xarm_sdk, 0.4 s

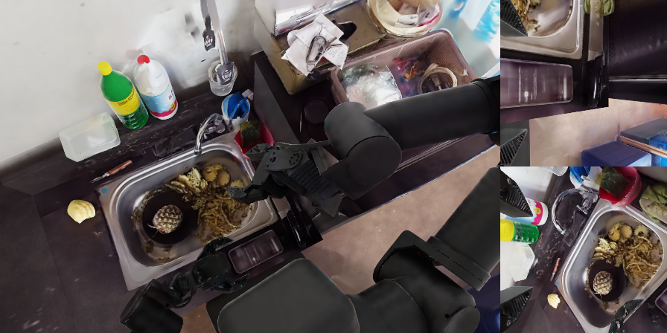R 355 -74 407, 46 35 -81, -60 80 1, 82. L 204 8 92, 0 -71 -70, -100 1 0, 102. Camera 158 2 1134, 26 -13 -96, -45 -89 0
right.set_servo_cartesian([355.5, -73.8, 406.7, 179.0, 35.5, -144.0])
right.set_gripper_position(676)
left.set_servo_cartesian([203.7, 7.7, 92.0, -179.8, -45.2, -90.5])
left.set_gripper_position(844)

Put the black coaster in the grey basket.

right.set_servo_cartesian([442.7, -120.1, 414.1, 168.7, 36.3, -181.8])
right.set_gripper_position(677)
left.set_servo_cartesian([203.7, 7.8, 92.1, -179.8, -45.1, -90.5])
left.set_gripper_position(849)
